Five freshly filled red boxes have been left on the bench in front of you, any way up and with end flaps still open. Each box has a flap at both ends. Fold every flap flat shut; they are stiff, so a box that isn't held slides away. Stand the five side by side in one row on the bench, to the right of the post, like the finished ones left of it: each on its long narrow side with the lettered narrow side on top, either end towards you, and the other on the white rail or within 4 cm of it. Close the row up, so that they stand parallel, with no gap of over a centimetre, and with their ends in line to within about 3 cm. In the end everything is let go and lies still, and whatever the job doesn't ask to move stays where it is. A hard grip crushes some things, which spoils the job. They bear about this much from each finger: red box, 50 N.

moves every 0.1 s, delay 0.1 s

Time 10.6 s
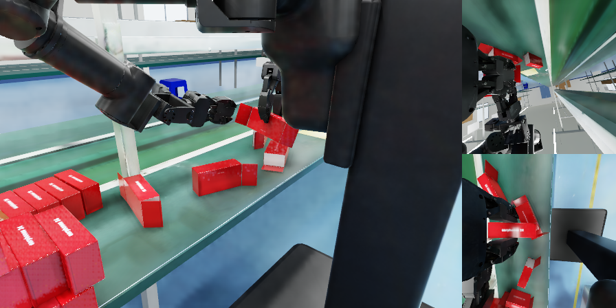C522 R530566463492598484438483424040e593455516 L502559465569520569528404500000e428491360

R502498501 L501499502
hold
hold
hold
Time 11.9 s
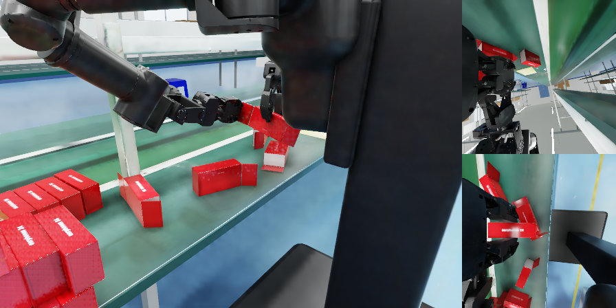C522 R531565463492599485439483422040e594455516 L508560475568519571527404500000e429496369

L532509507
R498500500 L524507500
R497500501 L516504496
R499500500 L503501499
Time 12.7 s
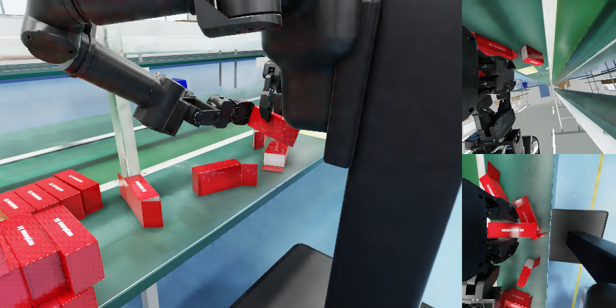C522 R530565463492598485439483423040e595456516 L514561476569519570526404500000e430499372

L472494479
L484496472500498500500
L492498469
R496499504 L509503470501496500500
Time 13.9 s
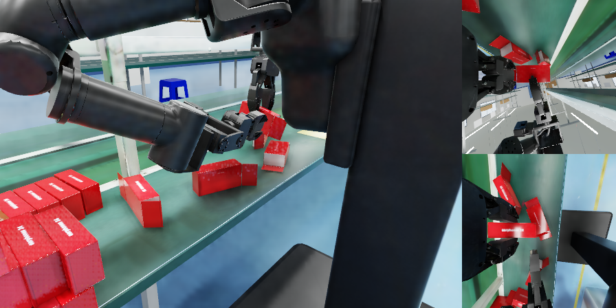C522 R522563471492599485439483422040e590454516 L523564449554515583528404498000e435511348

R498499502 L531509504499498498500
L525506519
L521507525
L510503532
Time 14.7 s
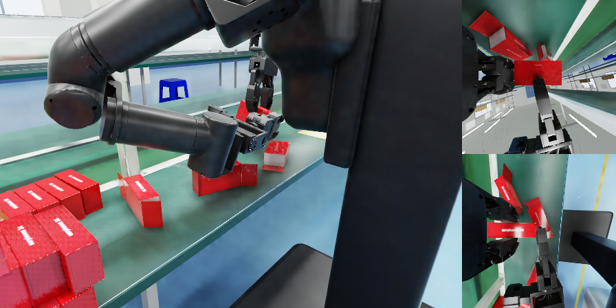C522 R521562471492599485439483422040e589454516 L536568463552514584526404500000e440524363

R499500500 L500501499
L498500488
L496500480
L496501480
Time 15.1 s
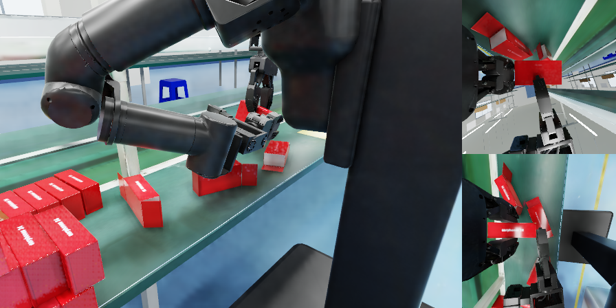C522 R521562471492599485439483422040e589454516 L535567460552514584527404499000e440524361

L496500484
L495499487
L495499490
L496499493
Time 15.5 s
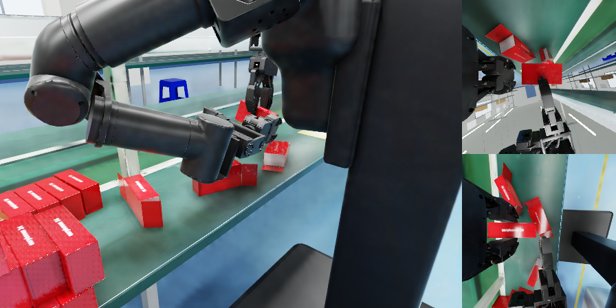C522 R521562471492599485439483422040e589454516 L533567454552514584527404500000e439521355

L497499494
L497499494
L497499494
L497499494
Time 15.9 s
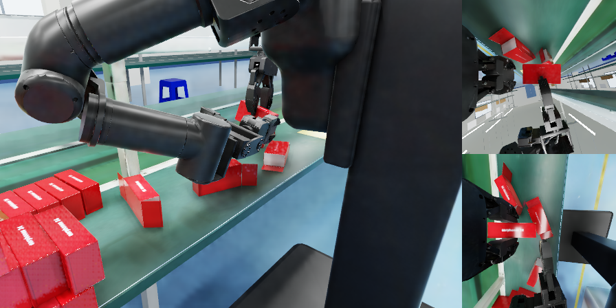C522 R521562471492599485439483422040e589454516 L531567452552514584527404500000e438520352

L497499495
L499500497
hold
hold
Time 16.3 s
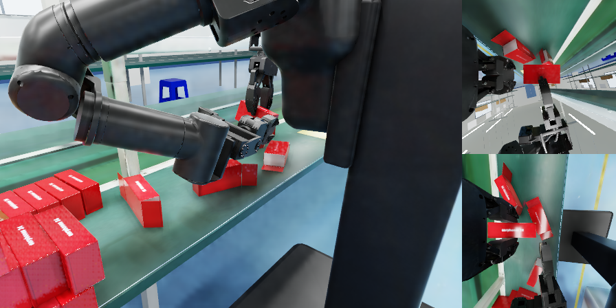C522 R521562471492599485439483422040e587453516 L530567451552514584527404500000e438518350

hold
R488503499500501496490 L498499495
R475506498500501492490 L495498491
R467508499501501491490 L496499494
R466508499500502491490 L499500498
R467508499500501491490
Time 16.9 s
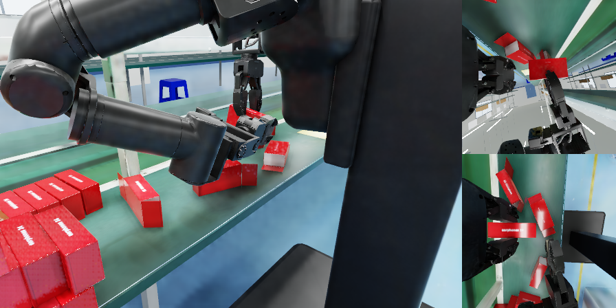C522 R512565470503599484436490424040e569451515 L529566448552514584527404500000e437517348

R467508500501501491490
R470512499501502491490
R472517499500502491490
R482525500500501495490
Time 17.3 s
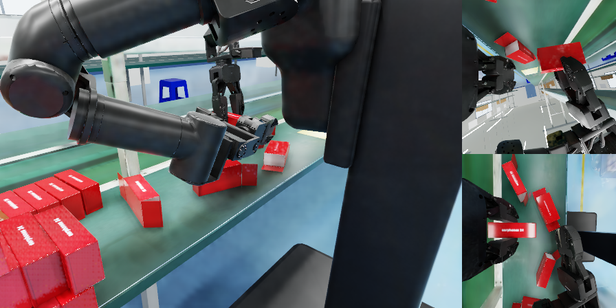C522 R499569469517597484434499425040e549454510 L529566448552514584527404500000e437517348

R490531501
R498532501
R501532501
R502524502e497520504
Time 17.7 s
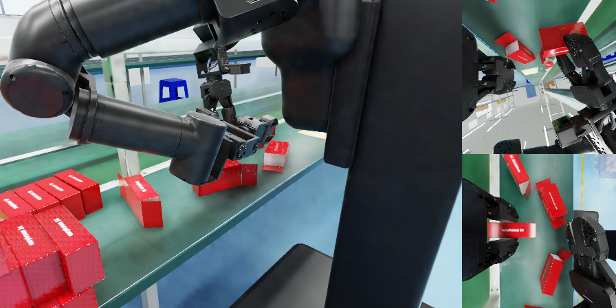C522 R495580468518597484434500425040e540462509 L529566448552514584527404500000e437517348

R502517501e500517505
R500509501
R500504501
R500502502500500500514
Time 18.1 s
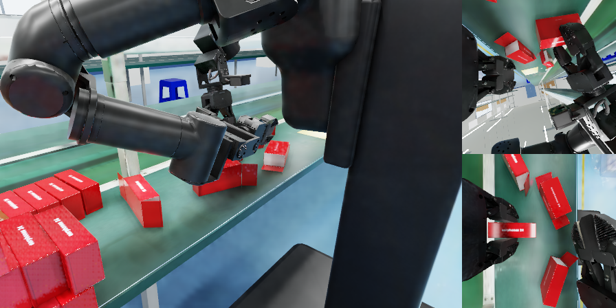C522 R496587468519597484434501425040e539468510 L529566448552514584527404500000e437517348

R500502501500500500514
R498486502500500500513
R497470504500500500507
R496477504
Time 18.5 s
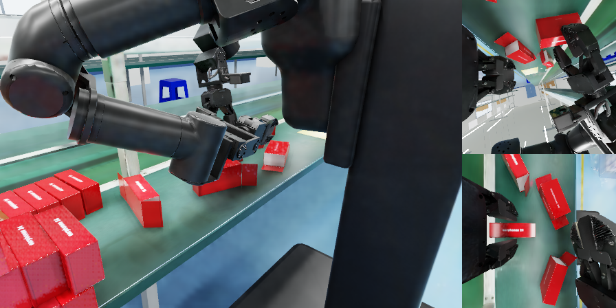C522 R495581469520597484434501425052e540466510 L529566448552514584527404500000e437517348

R497478503
R500470503
R497477504
R510493504500509500529
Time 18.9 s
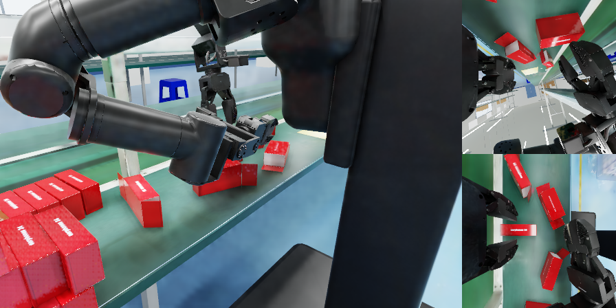C522 R494573470519597484434500425053e544461510 L529566448552514584527404500000e437517348

R525500504498517499529
R531501506498519499522e541499518
R531501505498519499510e542501516
R532501504498519498500
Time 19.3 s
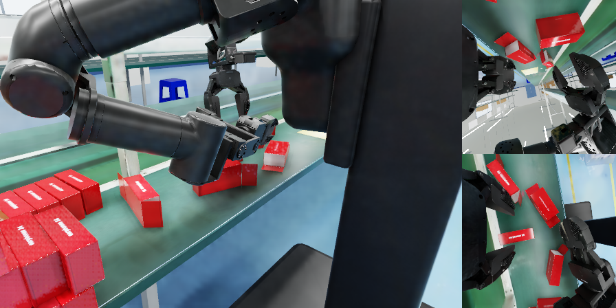C522 R502572472515596478418499442081e555459515 L529566448552514584527404500000e437517348

R531501504498519498500
R531501504497519499500
R531500504497519499500
R531500504497519499500
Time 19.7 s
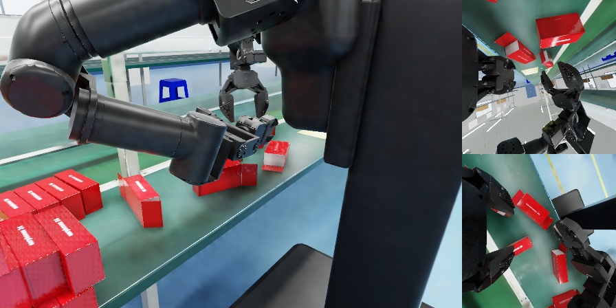C522 R514572474509595471406498467082e573460519 L529566448552514584527404500000e437517348

R530501504498519499500
R530501503498519499500
R530500503497519499500
R518500501498511499500
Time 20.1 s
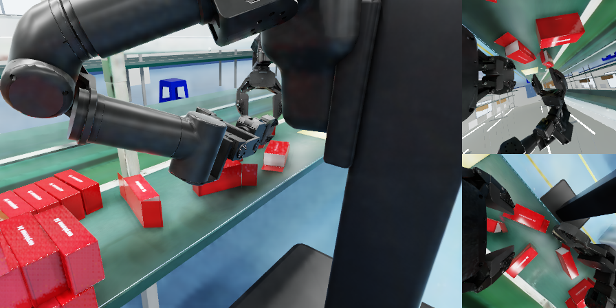C522 R526573476500594466400499495082e593464519 L529566448552514584527404500000e437517348

R515501500498510499500
R517500502498512499500e546530488
R519501501498512499500e552542483
R509500498499507500500
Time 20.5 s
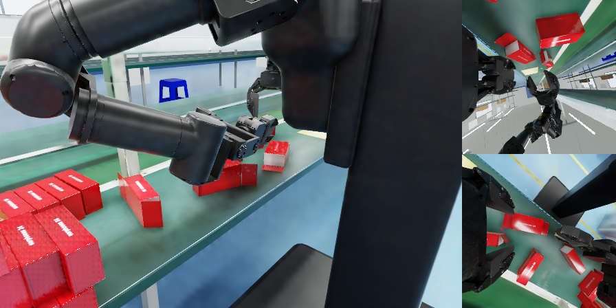C522 R533573478496594465401500512082e610473515 L529566448552514584527404500000e437517348

R507499497499505500500
R509499500499506500500
R507500496497507501500
R506499499498505502500e484429506
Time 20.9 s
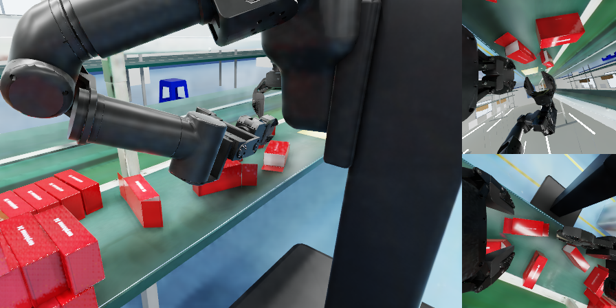C522 R537573478494593465402501520082e622488509 L529566448552514584527404500000e437517348

R507500498498505501500e468390520
R504499499500503500500e458382528
R504500494498503500500e457391524
R505500494498503500500e457397520
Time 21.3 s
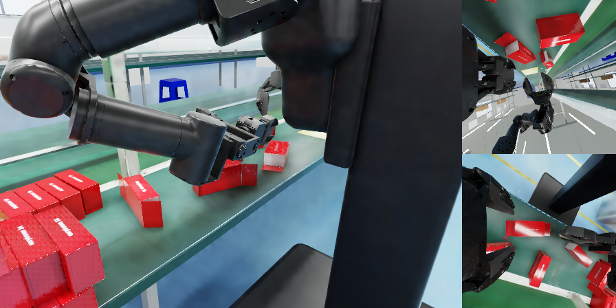C522 R539573480491593465404501527082e628489504 L529566448552514584527404500000e437517348

R504500494e458405519
R503500495e458412519
R501500496e459419518
R501500497e460427516
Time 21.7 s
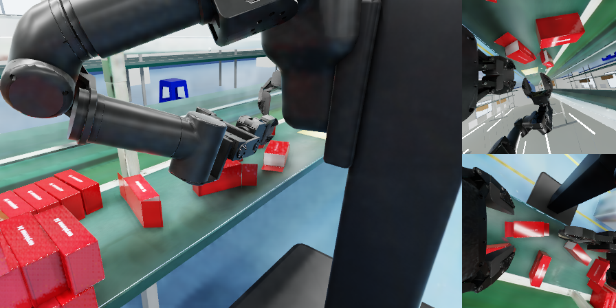C522 R540573479489593464405500530082e626480506 L529566448552514584527404500000e437517348

R501501497e463435515
R500501497e465446513
R499502495e470462512
R500502494e480479507
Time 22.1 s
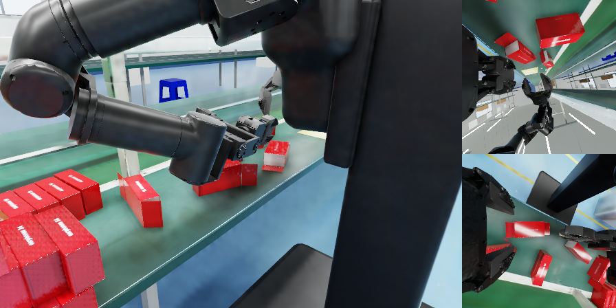C522 R540573479488592464405500531082e621469508 L529566448552514584527404500000e437517348

R502501498e491488502
Re495491501
Re495492501
Re495492501
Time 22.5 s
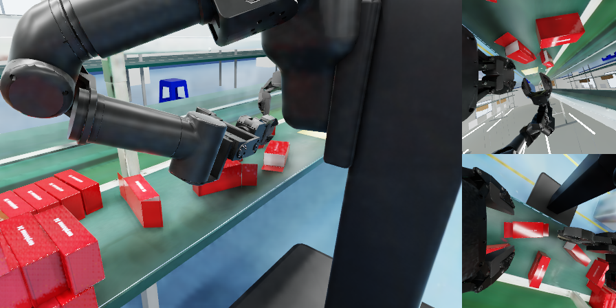C522 R540573478490592463404501529082e619468509 L529566448552514584527404500000e437516348

R499512495 L496497503499501503500
R498525490 L492494506498502506500
R498530482 L489490510498502507500
R499530483 L489489510498501507500
R499530484 L489489510499501507500
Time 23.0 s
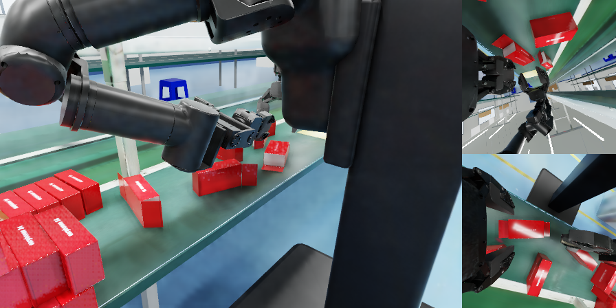C522 R539583475489593464404500529082e621484509 L526564450553522582535406503000e435512348

R499531485 L489489509499502507500
R500525487 L489489510498502508500
R501518490 L489489510498501508500
R501510496500500499460e495502503 L490489510499502507500
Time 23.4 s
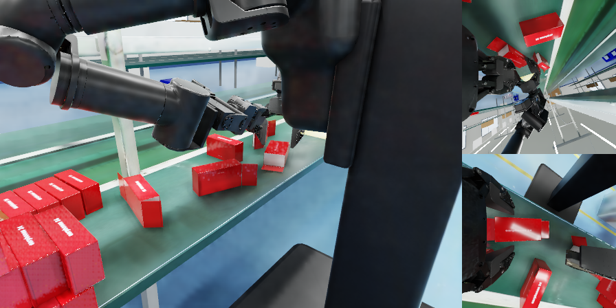C522 R538593470489593464404500529082e622499507 L522561454552530580545411505000e432505349

R502504497500500499460e495495505 L490490509499502507500
R501501501501500500460 L489489510499501507500
R500500500500500500460 L489489510498501507500
R500500500500500500460 L489489510498502507500
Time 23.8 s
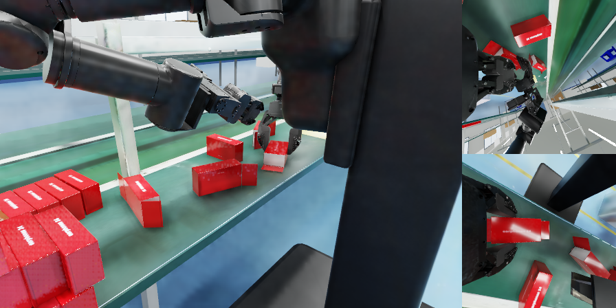C522 R538595469490593464404501529064e620499508 L518558457550538578553416507000e431499351

R501500500500500500460 L490488510499502507500
R501491499 L491489510499502507500
R500483499 L491490509498502507500
R495472502501499502490e500477505 L491490509498502507500
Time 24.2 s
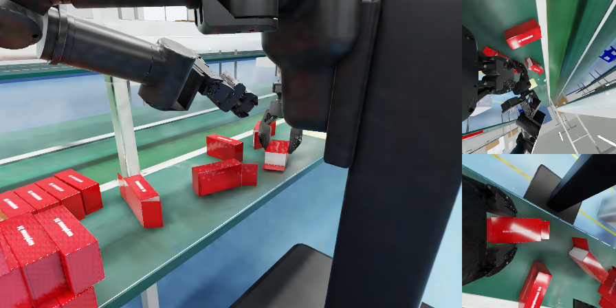C522 R538593469490592463404501529064e621497508 L514554460548546575562422508000e429493353

R493466502502497504490e502471504 L492490509499502506500
R494472503503497504490 L494492507500501505500
R492481500504494509490 L492493507499501506500
R490486501506491514490 L491492508498502506500
